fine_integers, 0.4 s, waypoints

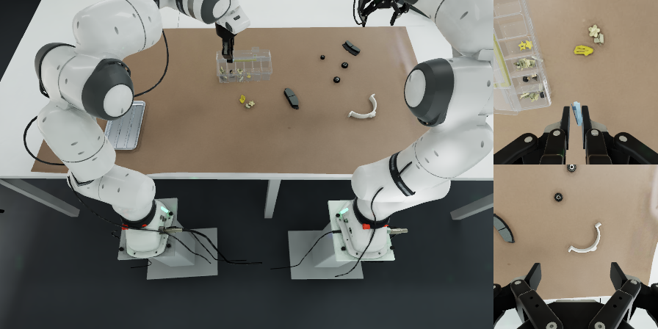R 520 -410 337, -6 -6 -100, -3 -100 6, 87. L 507 85 215, 0 0 -100, -99 11 0, 15. Camera -302 3 987, 43 2 -90, 1 -100 -2
51978,-40969,33705,30802,-537,-980,8693,50659,8521,21511,-20949,23372,-10,1493

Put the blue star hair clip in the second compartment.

51977,-40968,33709,30802,-536,-979,8696,54684,8831,17683,-14692,27730,-3,4
